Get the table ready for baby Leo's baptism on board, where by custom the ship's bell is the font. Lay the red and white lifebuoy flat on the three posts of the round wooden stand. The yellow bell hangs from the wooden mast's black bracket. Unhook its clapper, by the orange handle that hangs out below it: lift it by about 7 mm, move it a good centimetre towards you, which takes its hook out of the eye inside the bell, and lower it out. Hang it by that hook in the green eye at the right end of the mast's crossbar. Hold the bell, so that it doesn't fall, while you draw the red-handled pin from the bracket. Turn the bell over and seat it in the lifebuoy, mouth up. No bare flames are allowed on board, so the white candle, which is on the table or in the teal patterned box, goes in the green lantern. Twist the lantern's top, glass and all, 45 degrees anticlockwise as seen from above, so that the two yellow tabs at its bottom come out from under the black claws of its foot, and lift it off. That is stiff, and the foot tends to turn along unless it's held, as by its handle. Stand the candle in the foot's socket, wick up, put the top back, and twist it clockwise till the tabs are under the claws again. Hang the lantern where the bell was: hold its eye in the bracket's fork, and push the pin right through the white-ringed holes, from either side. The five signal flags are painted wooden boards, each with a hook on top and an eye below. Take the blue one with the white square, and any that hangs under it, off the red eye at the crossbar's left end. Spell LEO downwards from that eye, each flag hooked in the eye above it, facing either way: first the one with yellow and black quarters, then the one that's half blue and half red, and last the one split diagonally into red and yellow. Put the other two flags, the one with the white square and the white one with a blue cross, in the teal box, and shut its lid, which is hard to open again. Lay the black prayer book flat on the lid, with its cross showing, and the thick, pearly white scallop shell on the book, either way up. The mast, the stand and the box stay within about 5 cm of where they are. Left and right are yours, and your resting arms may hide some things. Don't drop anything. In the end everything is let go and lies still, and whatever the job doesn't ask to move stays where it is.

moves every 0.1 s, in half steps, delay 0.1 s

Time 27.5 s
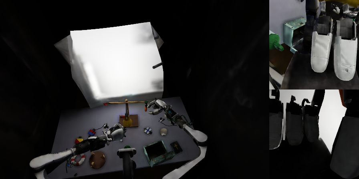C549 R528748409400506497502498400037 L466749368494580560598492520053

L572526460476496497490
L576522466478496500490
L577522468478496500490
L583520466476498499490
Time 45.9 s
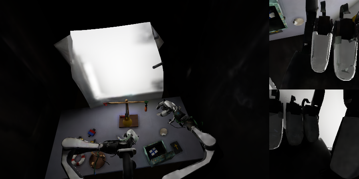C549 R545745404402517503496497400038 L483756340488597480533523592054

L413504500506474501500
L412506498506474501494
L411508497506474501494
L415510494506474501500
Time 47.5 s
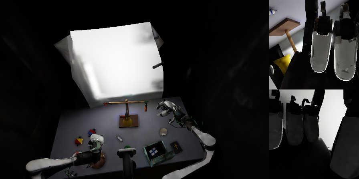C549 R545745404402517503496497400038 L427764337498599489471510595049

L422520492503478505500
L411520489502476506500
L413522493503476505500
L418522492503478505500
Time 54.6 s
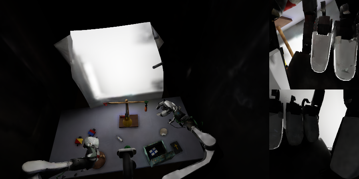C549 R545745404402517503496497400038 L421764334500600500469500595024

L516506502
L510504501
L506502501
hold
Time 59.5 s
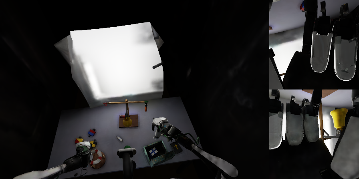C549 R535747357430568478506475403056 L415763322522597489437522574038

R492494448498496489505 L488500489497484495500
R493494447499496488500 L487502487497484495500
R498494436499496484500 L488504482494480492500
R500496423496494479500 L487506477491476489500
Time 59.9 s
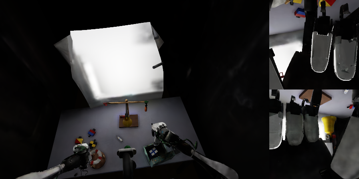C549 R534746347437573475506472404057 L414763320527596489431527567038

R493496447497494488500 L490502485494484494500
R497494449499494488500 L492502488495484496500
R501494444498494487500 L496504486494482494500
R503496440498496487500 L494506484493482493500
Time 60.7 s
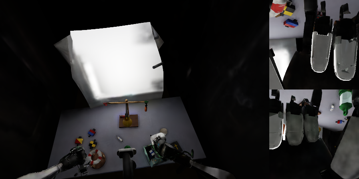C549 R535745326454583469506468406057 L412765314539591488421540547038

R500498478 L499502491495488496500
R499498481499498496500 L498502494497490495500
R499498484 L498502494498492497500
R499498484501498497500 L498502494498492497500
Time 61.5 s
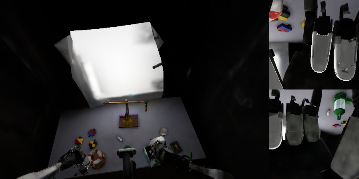C549 R536745319459585467505466406057 L413766311545589489418545536038

hold
hold
R501510497 L504504488496486493500
R502520492 L508510476488472486500
R504534485 L510512472484466484500
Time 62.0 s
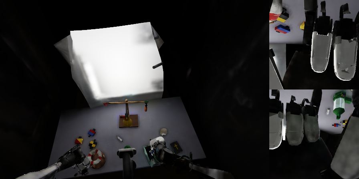C549 R535745319458585468506467406057 L413767309548587490418549529038

R508542483498498497500 L508510476486466486500
R503534498497496495500 L510508479486466486500
R500524514494498494500 L513508479486466486500
R500500500500500500500 L500500500500500500500
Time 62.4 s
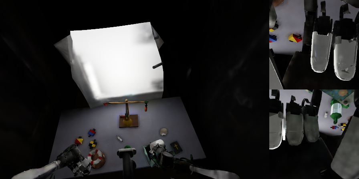C549 R535750317458585468506467406060 L416768304560580494420560504038

R500500500500500500500 L500500500500500500500
R499506496 L506500501
R504504492 L505500497498494497500
R502500496
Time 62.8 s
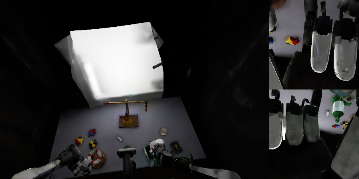C549 R534750318457585468505467406062 L417768304561579495421561501038

hold
hold
R501500497498488494505 L503500498498494497500
R498500494496478486505 L507502496494488494500
R494500492494476487500 L510502493493482493500
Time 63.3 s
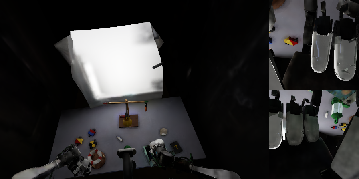C549 R535750317462586466508466406062 L417768304562578496422562498038

R490498492494474487500 L512502492493480493500
R492498496496478491500 L512502492493482493500
R493500497496478491500 L510502493491484494500
R492500496495478489500 L513502494490482492500
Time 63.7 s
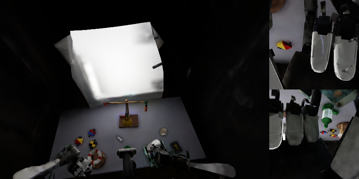C549 R534750315475587457520462410063 L419769302566575500426565485038

R492500496495480489500 L511502495493482493500
R492502496496482491500 L511502495493482493500
R495504496496484491500 L511502495491482494500
R497506495496486491500 L511502495491484494500
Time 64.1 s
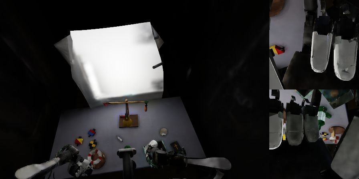C549 R533750314486587453528458414063 L421769301570572505432568473038

R499510498497492495500 L514502496491484494500
R498512501 L514500496491482494500
R499512503 L512500497493484493500
R501514502 L511500495491482494500
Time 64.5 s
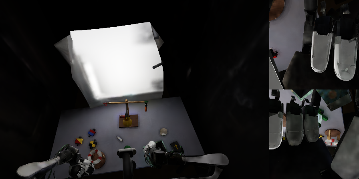C549 R533751314491587451531455416063 L424769301572569510439569461038

R500514500 L512502497491482494500
R500514500 L514502496492484496500
R500514500 L514502496492484496500
R501514502 L514500496493484493500
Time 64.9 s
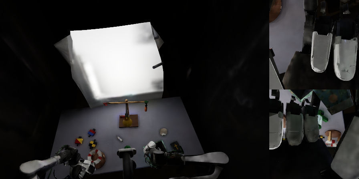C549 R533754314491587451531456416063 L426769300573567515447569451038

R500512500 L512500497493484493500
R499506503500500500500 L511500498492484496500
R497500507503498501500 L513500498491484494500
R497498509 L515500497491486494500
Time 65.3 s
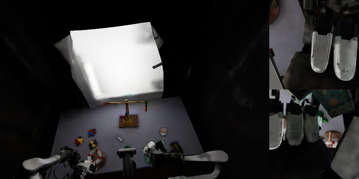C549 R533755314491587451531456416063 L429768300574564520456569442038

R496496512504500502500 L512502497492484496500
R497496514 L515500497491484494500
R496496515504500502500 L512500497491486494500
R496496515506502501500 L513502498492484496500
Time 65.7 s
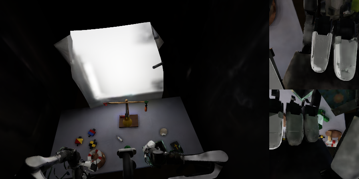C549 R532755316491588453532457415063 L432768299574562525466567434038

R496496515 L513502498492484496500
R495496518506500501500 L513500498492486496500
R494496516 L513500498491484494500
R495496518506500501500 L515500497491484494500
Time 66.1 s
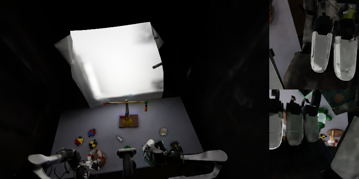C549 R532754318490589455531460414063 L434768299573561529475564427038

R494496516 L512502497492486496500
R494496516505500504500 L513502498492484496500
R494494516505500504500 L514502500491482494500
R496494515 L513502498492486496500
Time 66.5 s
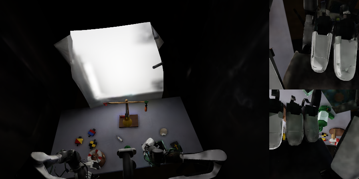C549 R531754321490590457532462413063 L437768299572561534485561422038

R496496515503502501500 L513502498492486496496
R496498515502506499500 L514500500491484494500
R497498514501506497500 L514502500492484496500
R497498517497510492500 L513502498492484496500
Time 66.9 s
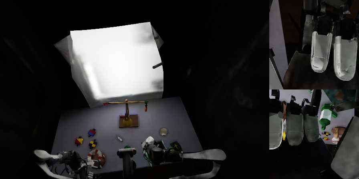C549 R530753323488590459530464412063 L440768300570560539497557418038

R497500517493516490500 L516502499491484494500
R495500518492516488500 L513502498489484495500
R495502518493514490500 L515502497491486494500
R494504516492512491500 L515502497491484494500
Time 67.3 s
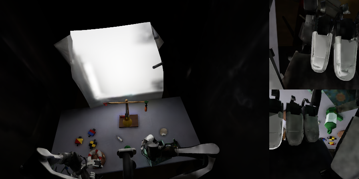C549 R530753326489589456518458411063 L442768300567560544508553415038

R494504516490510492500 L515502497489484495500
R493506514490506492500 L516502499489484495500
R493508514491502494500 L519502499491484494500
R493510512491498497500 L516502499492484496500
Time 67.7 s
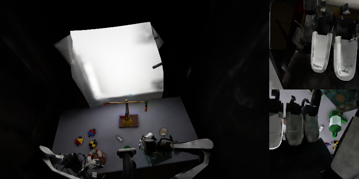C549 R530754328491587451511452413063 L445768301564560548519548414038

R493510512491498497500 L515502497489484495500
R494510513489500495500 L516502499489482495500
R496508512491500497500 L516502499491484494500
R493510512491500497500 L516502499491484494500
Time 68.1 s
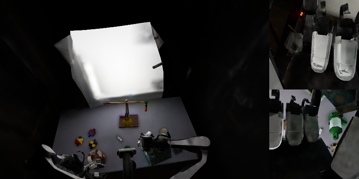C549 R529755330494584446510447416063 L447768302560561552531542415038

R493510512489502495500 L516504499488482493500
R495510511491502497500 L516502499491484494500
R494508513492500498500 L516502499491484494500
R496506512492500498500 L517502501488482493500
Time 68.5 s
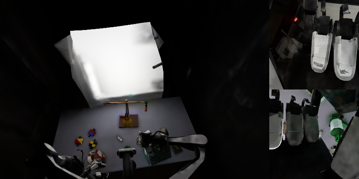C549 R528757332495580441509441419063 L450769302556562555542536417038

R494504513493500497500 L514504500490484492500
R494500513 L514504500491484494500
R494498513 L514504500489484495500
R494496513 L516504502490482492500
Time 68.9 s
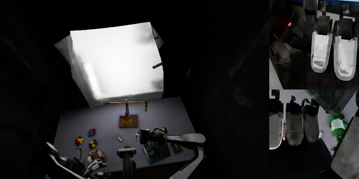C549 R527757334496578438508438422063 L452769303553562558552530420038

R493496512 L516504502490480492500
R495496511 L516506502487480492500
R496496508 L514504500488484493500
R497498507 L511502498494492494500
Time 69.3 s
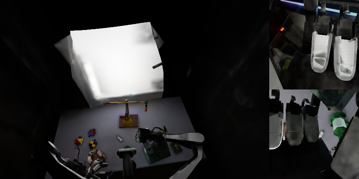C549 R526756336496578438508438422063 L454770305547564560564522427038

L505500497
L503500498
hold
hold
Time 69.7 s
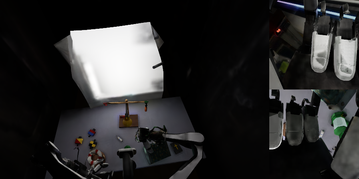C549 R526756337496578438508438422063 L455770305547565560566520428038

R499508503 L507504503493488497500
R498518504 L514506507488476493500
R497530509 L519508507486472490500
R496536512 L519508504485472488500
R494536513 L518510505485472488500
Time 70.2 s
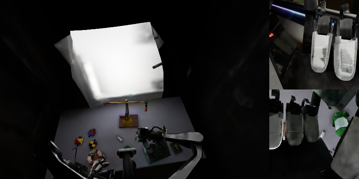C549 R526760339496579438509439421063 L457771307540567563577513438038

R494534513 L519510507485470488500
R492522520 L515508504486474490500
R489512527 L514506503486480490500
R489504531500500507500 L509504499493490493500
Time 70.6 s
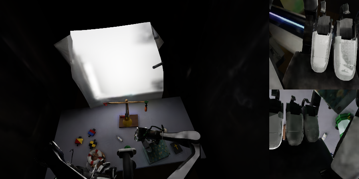C549 R524765342496578438508438422063 L459773309533570564588502452038

R493500529500500514500 L504502499
R497496517501500526500
R504496509502500535500
R511496505501500538500
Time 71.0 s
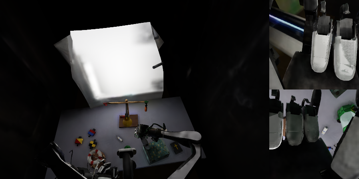C549 R521765346488577437518439423063 L460773309533570563589499455038

R514496500499500539500
R513494498501502538500
R512492497501504538500
R510490493501504538500
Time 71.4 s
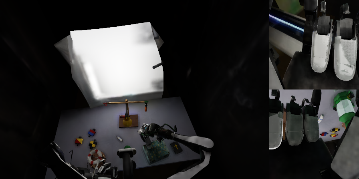C549 R521764346471571436535446423063 L460773309533570563589499455038

R507490493502506539500
R505490489504510538500
R503490486506512537500
R496492483507512536500
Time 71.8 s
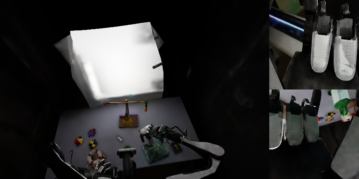C549 R520762344451562438547459422063 L460773309533570563589499455038

R489494481508514533500
R480496477508520531505
R472498473510522529505
R460500469511526524500
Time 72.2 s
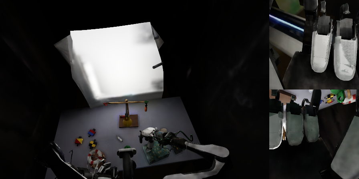C549 R515760341432551447548476416064 L460773309533570563589499455038

R447500463508530523500
R438498462509530521500
R436500461509530518500
R429506466506532516500
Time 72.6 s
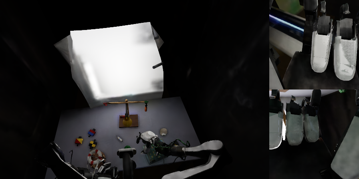C549 R507759338417546468531491405064 L460773309533570563589499455038

R427512469504532514500
R435522481503530512500
R446530488501524509500
R458532494499518506500
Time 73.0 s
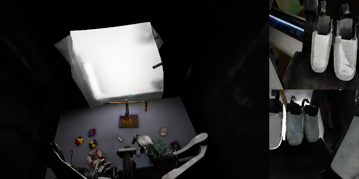C549 R497762336409541490510499401064 L460773309533570563589499455038

R467524498499512503500
R478520500499510503500
R485518503499508503500
R491518504500506500500
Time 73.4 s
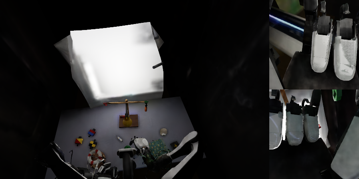C549 R492766336408540499501499400064 L460773309533570563589499455038

R493518504500506500500
R492516503500506500500
R495516503500506500500
R495514503
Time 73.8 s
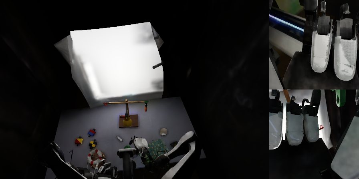C549 R491768338408539503497500400064 L460773309533570563589499455038

R498510501
R500506500
hold
hold
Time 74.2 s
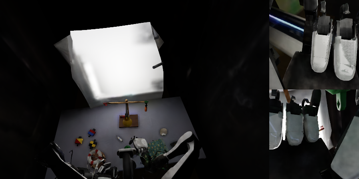C549 R490770338408539504496500400064 L460773309533570563589499455038

hold
R496510498
R490516499
R484522498
R484520498500502500500
R487518499
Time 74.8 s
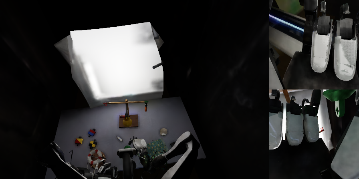C549 R489772338408540504495500400064 L460773309533570563589499455038

R487516499
R492512498
R493512497
R492512498
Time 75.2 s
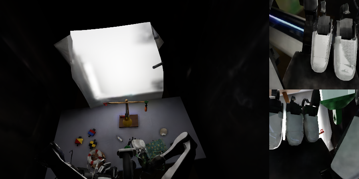C549 R487775338408539505494500400064 L460773309533570563589499455038

R492514498
R493510500
R497506499500500500460
R500502500500500500460
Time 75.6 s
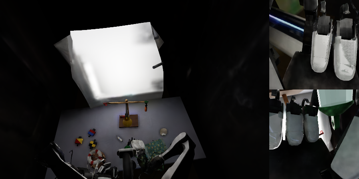C549 R486777338408539505494500400061 L460773309533570563589499455038

R500500500500500500472
R500500500500500500486
R500500500502500499486
R500500500502500499486
hold
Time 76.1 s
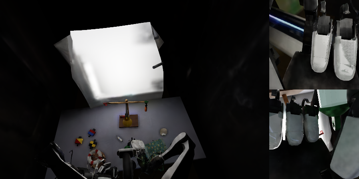C549 R486777338408539505494500400046 L460773309533570563589499455038

hold
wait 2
R498490497500496500490
R494482494498494501490
R483482482498484501490
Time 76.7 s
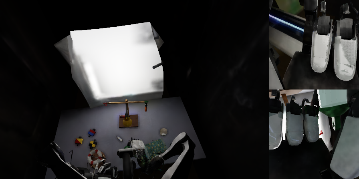C549 R485777338408540504495500400046 L460773309533570563589499455038

R472482473501476502490
R465486468502468503490
R461490466502466503490
R463494469502468503490
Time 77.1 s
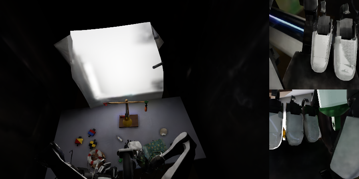C549 R481776333409540490510499401046 L460773309533570563589499455038

R467494472502472503490
R471494478501478502490
R483494489501488502490
R484494491502490503490
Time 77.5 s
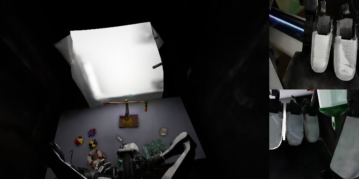C549 R475776325413540472530499405046 L460773309533570563589499455038

R484496491501490502490
R483500489499490503490
R486498493499492503490
R488496493501492502490
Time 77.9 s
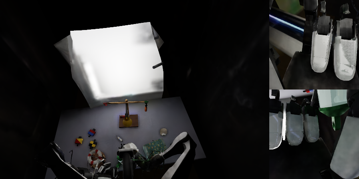C549 R474777325415540467535499407046 L460773309533570563589499455038

R491500494
R495506496
R496508498
R499504498
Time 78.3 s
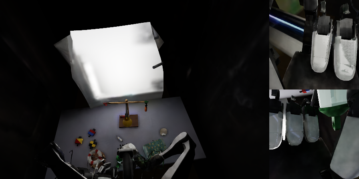C549 R472777324415540465539500408046 L460773309533570563589499455038

hold
hold
hold
L513514498500504500500
L527526497498508501500
